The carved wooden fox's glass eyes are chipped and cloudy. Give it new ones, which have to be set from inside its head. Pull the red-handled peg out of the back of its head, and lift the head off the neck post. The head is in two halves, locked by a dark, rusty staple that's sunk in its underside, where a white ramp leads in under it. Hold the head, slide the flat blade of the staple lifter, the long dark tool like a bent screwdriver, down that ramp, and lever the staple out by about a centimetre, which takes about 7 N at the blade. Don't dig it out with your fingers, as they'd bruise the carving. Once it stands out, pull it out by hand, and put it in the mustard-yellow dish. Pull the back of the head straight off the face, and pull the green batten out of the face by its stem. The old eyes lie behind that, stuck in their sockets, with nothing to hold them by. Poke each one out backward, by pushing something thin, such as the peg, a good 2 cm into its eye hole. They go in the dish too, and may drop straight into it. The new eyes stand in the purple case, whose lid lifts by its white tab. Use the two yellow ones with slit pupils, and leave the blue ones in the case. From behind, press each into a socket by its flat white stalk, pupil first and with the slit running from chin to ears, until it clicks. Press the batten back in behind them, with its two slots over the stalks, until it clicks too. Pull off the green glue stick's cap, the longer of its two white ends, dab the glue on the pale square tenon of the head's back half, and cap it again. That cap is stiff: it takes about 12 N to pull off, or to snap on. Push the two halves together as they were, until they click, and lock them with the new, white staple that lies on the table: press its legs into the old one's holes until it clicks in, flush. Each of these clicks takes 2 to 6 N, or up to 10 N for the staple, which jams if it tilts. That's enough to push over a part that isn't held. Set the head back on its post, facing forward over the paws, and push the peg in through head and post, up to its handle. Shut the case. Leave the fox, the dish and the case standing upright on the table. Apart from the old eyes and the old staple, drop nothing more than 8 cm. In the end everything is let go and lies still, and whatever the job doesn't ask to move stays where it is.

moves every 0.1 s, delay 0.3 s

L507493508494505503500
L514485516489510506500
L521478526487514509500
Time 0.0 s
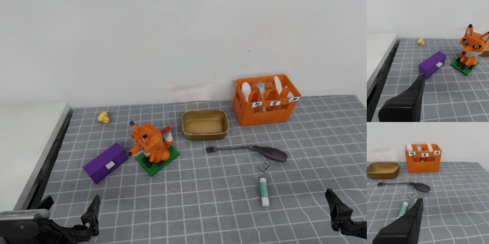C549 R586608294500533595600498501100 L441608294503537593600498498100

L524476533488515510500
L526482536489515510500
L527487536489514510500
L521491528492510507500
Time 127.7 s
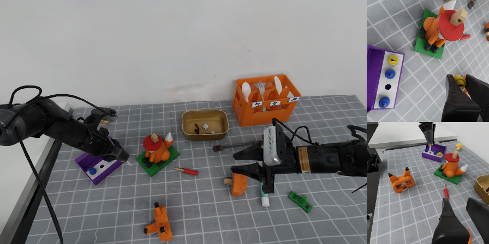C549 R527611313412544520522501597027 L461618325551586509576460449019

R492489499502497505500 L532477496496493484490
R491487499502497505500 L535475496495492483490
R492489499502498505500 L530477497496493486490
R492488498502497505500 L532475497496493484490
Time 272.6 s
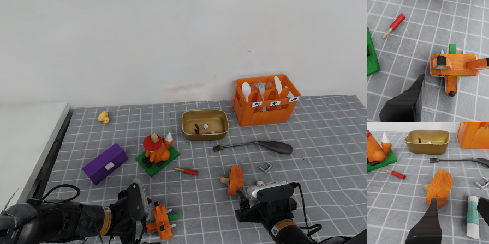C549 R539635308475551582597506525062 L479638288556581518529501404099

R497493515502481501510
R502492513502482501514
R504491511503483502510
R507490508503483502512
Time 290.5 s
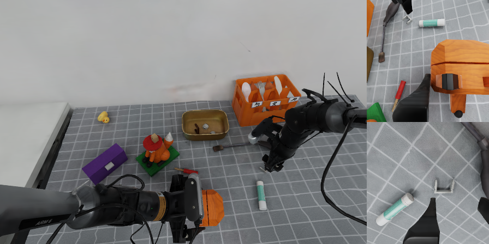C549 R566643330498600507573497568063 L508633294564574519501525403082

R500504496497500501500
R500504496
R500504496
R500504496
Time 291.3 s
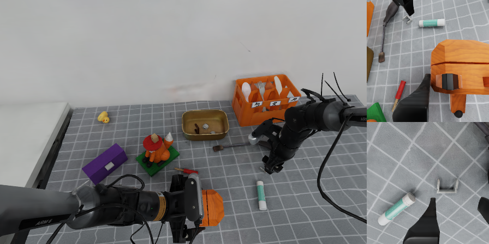C549 R567644329497600503574501567063 L508633294564574519501525403082

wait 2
R497504499
R495508498
R495508498
R497509498500500499492
R497510498501500499492
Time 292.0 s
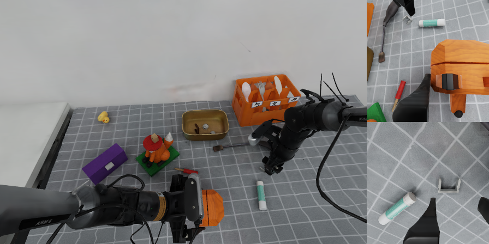C549 R567645328497600501574502567063 L508633294564574519501525403082

R498511498
R498511498
R499511498
R499510498
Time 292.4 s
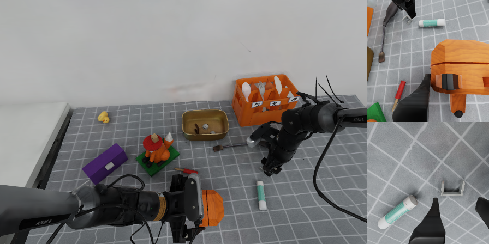C549 R566648328497600501575502567056 L508633294564574519501525403082

R500507498
R500505498
R500503498
R500503498
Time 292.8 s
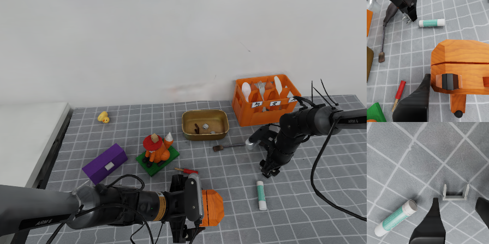C549 R566650328497600501575502566056 L508633294564574519501525403082

R500502498500499499460
R500502498500499499460
R500502498500500500461
R500502498500500500467
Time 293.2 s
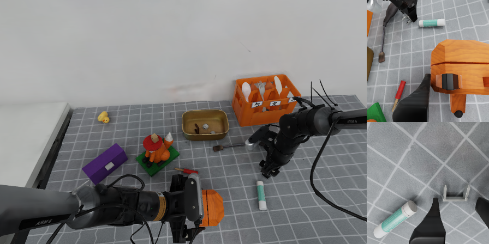C549 R566651328497600501575502566048 L508633294564574519501525403082

R500502498500500500467
R500501498500500500467
R500501498
R500501498
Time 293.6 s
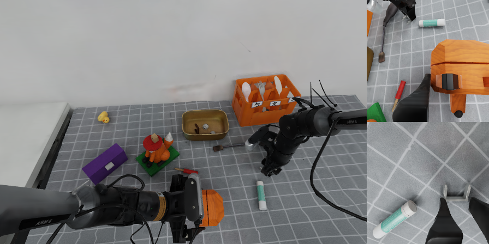C549 R566651328497600501574501567035 L508633294564574519501525403082

R499501498
R500501499
hold
hold
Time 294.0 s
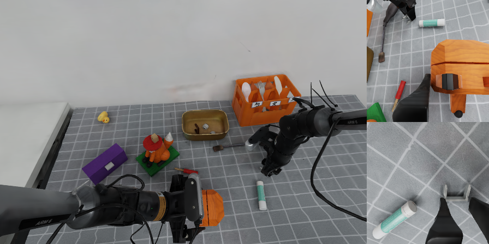C549 R566651328497600502574501567035 L508633294564574519501525403082

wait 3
R499491499
R499482499
R497472498500498500490 L498494501506504501490
R495463499503497500490 L495488502513509502490
R490459500506493499490 L493482502518513502490
R487458500509490498490 L492480503521514502490
R484460497511486496490 L492480503521513502490
R483462495512484495490 L493480502521513502490
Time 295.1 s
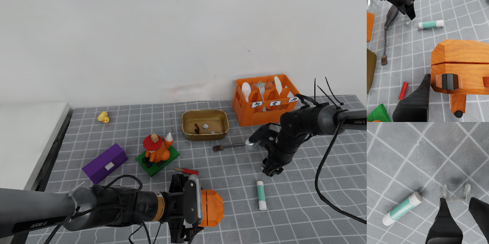C549 R564645326498600501573501569035 L508631294565573521495531405082

R482464494514482495490 L494480502521513502490
R481464493515482496490 L494480502521513501490
R481465494515481496490 L495480501521513501490
R480465495515481497490 L495479501521513501490
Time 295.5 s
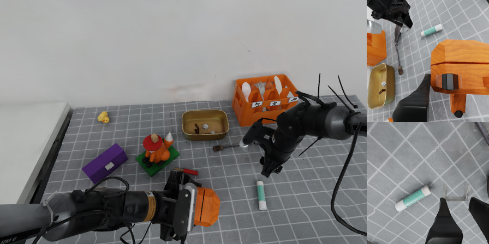C549 R559635323501599510559491580035 L505626295567569526479552417082

R479465496516482497490 L496479500521513501490
R479464496516482498490 L496479500521513502490
R479464496516483498490 L496480499521513502490
R480465495516483498490 L496480499521512502490
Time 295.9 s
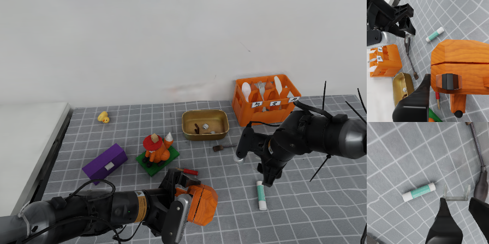C549 R553627319504597523538477589035 L503620295571564531467568435082

R481465494516483498490 L497481499522512501490
R482465493515483498490 L497481499522512501490
R482464492515484498490 L498480498522512501490
R482465492515484499490 L498480498521511501490
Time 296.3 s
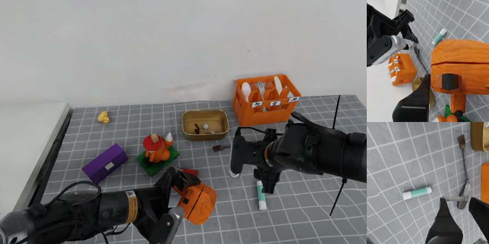C549 R546620315501593538517463591035 L501615296574558534457580458082

R483465491515484499490 L498480497521511501490
R483465490515484499490 L498481497522511502490
R483464490515484499490 L498481497522511502490
R483464490516484499490 L499481497522511502490
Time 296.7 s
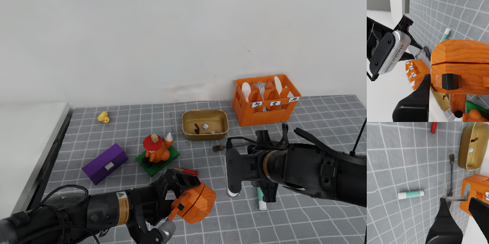C549 R540612312495587550496450586035 L500610295578550536452586485082

R483464490516484499490 L499481496522511501490
R483464489516484499490 L499481495522511501490
R483465489516484499490 L499482495522511501490
R483465489517483499490 L500482495522511502490
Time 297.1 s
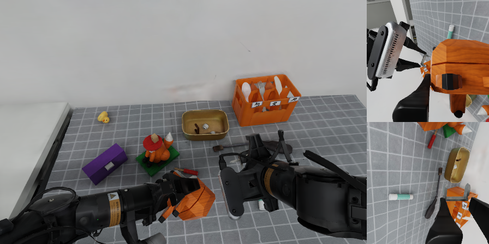C549 R532603307484578561473437573035 L499604295583543537449585516082

R483466489517484500490 L500482495522511502490
R484468489516485500490 L500483495521510502490
R490474494512490501490 L500486497515507500490
R492477495509493502490 L500486498514506500490
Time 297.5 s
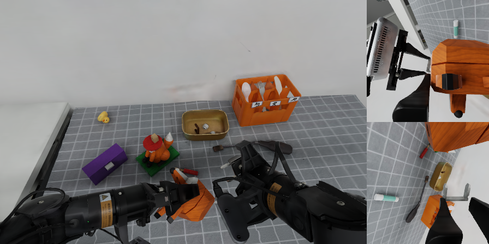C549 R527597302474570567458429557035 L499600294586536535451578539082

R492479496508495502490 L500486498514505500490
R492480495508495502490 L500486498514505500490
R494481497506497502490 L501488499511504500490
R496484499505499503490 L501489500509504500490
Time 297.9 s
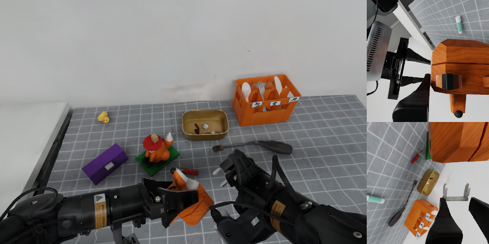C549 R522592299466563570449425542035 L499596292589532532455570556082

R496485500504500503490 L501489500509503500490
R495486499504500503490 L500488500510503500490
R494487499503500503490 L500487500511503499490
R493488499503500503490 L500487501511504499490
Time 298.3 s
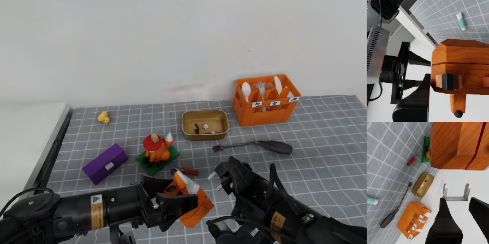C549 R519590296462559571446423535035 L499594291591529530458562566082

R495488501502501503490 L501489501508503499490
R497487502502502503490 L501491502505501499490
R499487504502502504490 L501493503
R499486504502502504490 L500493503
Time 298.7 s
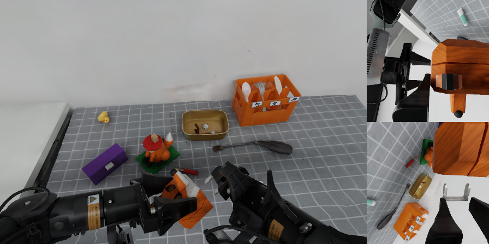C549 R518590295460558571445423532035 L499592291592527529461556573082

R499486504502502504490 L500493503
R499487504501502504490 L500493504
R499488504501502504490 L500495503
R500491503501501503490 L500497502
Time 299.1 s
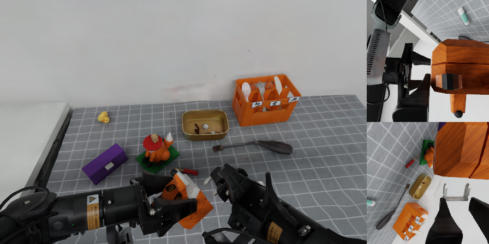C549 R517590295460558571444423532035 L499592291592526528462554575082

R500494502 L500498502
R501496501 L500498502
R501498500
hold
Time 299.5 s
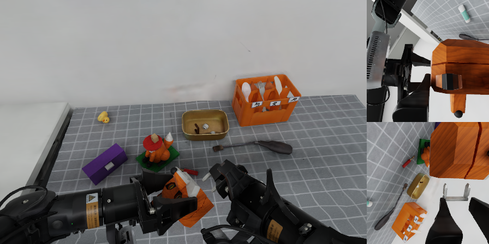C549 R517588295460556572446422531035 L499591291592526529462554575082

hold
hold
hold
R499501499500501499490
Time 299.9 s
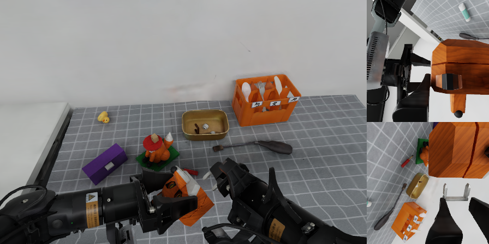C549 R517587295459556572447421531035 L499590291592525529462554575082

R498501497
R497502496
R496505494499502499490
R496506495
R496506496
R495506496
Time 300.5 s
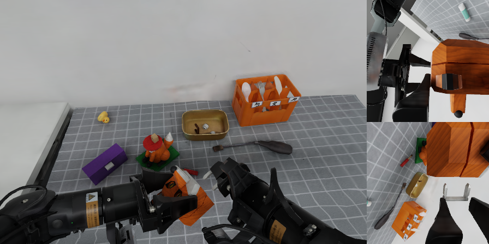C549 R517586295460555573448420532035 L499590291592525529462554575082

R494505496
R494505496
R494506495
R494506495
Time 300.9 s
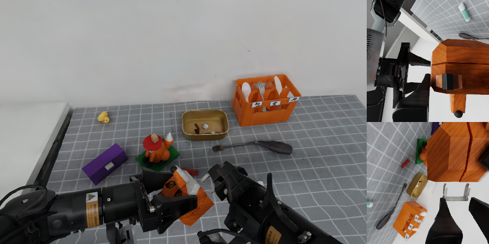C549 R516587294461555574449421532035 L499590291592525529462554575082

R494506495
R494506496
R495506496
R495505496
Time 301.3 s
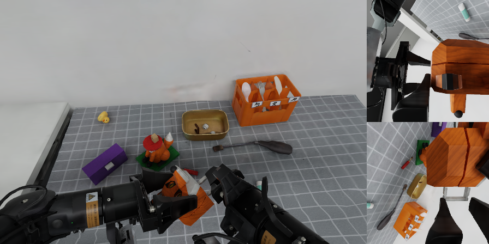C549 R515587293461555574449421533035 L499590291592525529461554575082

R495505496
R495505496
R495505496
R495505496
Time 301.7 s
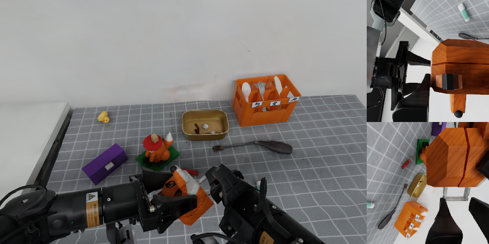C549 R515587293462555574449421533035 L499590292592525529461554575082

R496504496
R496504496
R499501498
hold
R502499501
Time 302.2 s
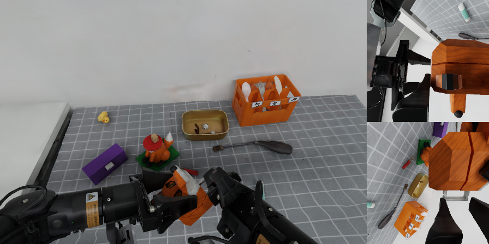C549 R514588292463556574448421533035 L499590291592525529461554575082

R502499501
R502499501
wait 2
R498500499500499501490
R496501497499498501490
R494502496
R493502495499497501490
R491503493498497502490
R489503492498496502490
R490503493498496502490
R490503493498496501490
R490503493498496501490
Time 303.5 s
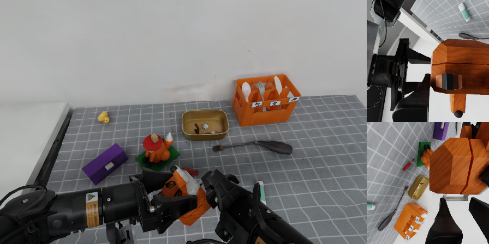C549 R513589292462556573448421533035 L499590291592525529461554575082

R490503493499496501490
R490503493499496501490
R490503493499496501490
R491502493499496501490
R492502494499496500490
R492501494499496500490
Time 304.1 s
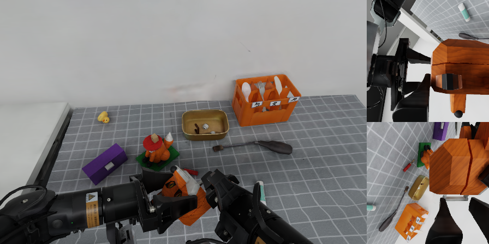C549 R513589292462556573449421534035 L499590291592525529461554575082

R495500497
R497500498
R497500498
R497499498
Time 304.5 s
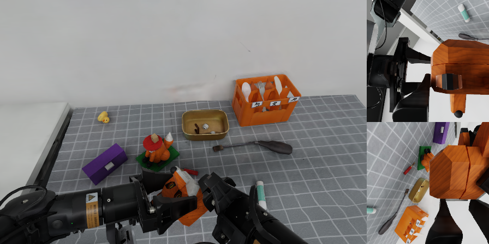C549 R511590291460557572448421534035 L499591291592526529461554575082

R497499498
R497500498
R497500498
R497499498
R497499498
R497499498
R497499498
R501498501502501499490
R504497503503503499490
R504497503503503499514
R504498502502502499510
R503498502502502499507
R503497503
R503497503
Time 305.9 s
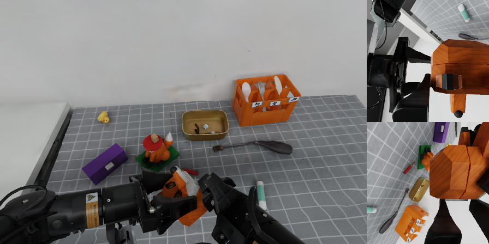C549 R512590291461557572448421534040 L499591291592526529461554575082

R503497503
R507497506
R510496508
R510497508
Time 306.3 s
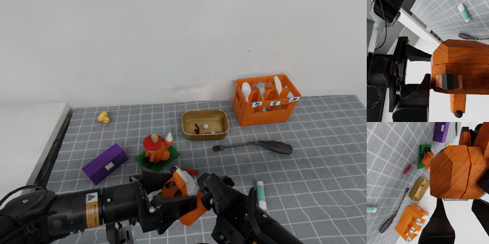C549 R512590291461557573448421534044 L499590291592526529461554575082

R512497509
R514497511
R516498511 L500502499
R515499511498498500500 L500502499
R515500512495494502500 L500502499
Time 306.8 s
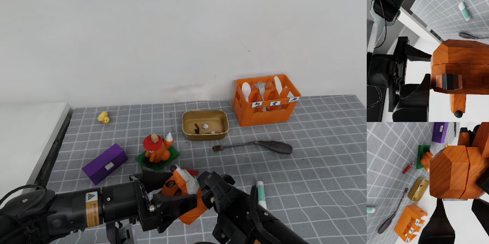C549 R512589291460556572448421533044 L499590292592525530461554575082

R515501512492491503500 L500502499
R515503511491490503500 L500502499
R515503510491490504500 L500502499
R514503509491490504500 L500502499
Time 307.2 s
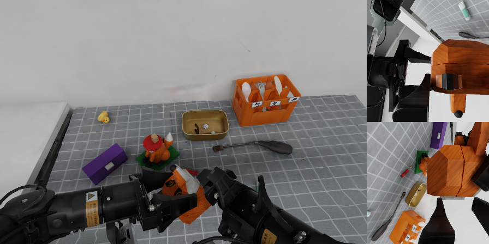C549 R511588292451557566448421531044 L499590292592525530461554575082

R514503509491490504500 L500502499
R514504508491491503500 L500502499
R512504506493494503500 L500502499
R511504504495498501500
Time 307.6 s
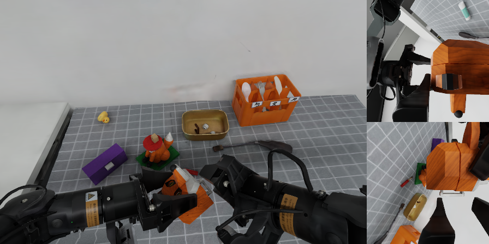C549 R512587293438560551447420530044 L499590292592525530461554575082

R511505503497501500500
R511506502498503499466
R511505503498503499466
R512506503497504498481
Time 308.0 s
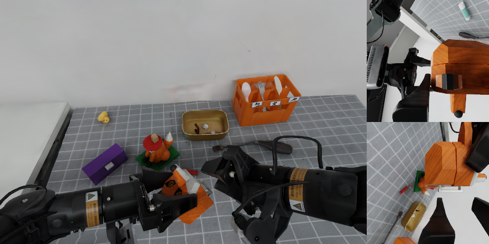C549 R512587294431560540447420529044 L499590292592525530461554575082

R512506503498503498500
R510506501497503498500
R507505500498502498500
R504503500
